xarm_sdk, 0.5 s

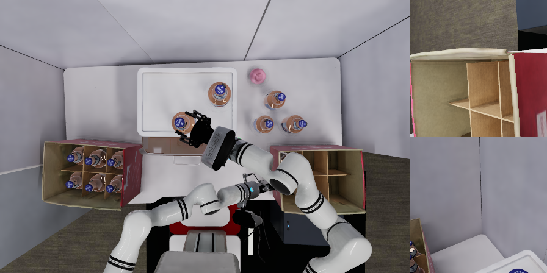R 496 18 509, 37 72 -59, 89 -45 0, 53. L 289 -288 259, 5 -77 -64, -3 64 -77, 19. Camera 483 -62 1400, -2 3 -100, -2 -100 -3
right.set_servo_cartesian([495.6, 17.8, 508.9, 180.0, -54.0, 63.1])
right.set_gripper_position(726)
left.set_servo_cartesian([289.1, -288.0, 259.0, -129.7, 0.6, -176.5])
left.set_gripper_position(258)

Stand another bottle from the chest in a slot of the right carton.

right.set_servo_cartesian([501.5, 30.7, 501.1, 180.1, -54.1, 63.1])
right.set_gripper_position(546)
left.set_servo_cartesian([288.8, -286.8, 257.1, -130.0, 0.6, -176.6])
left.set_gripper_position(0)
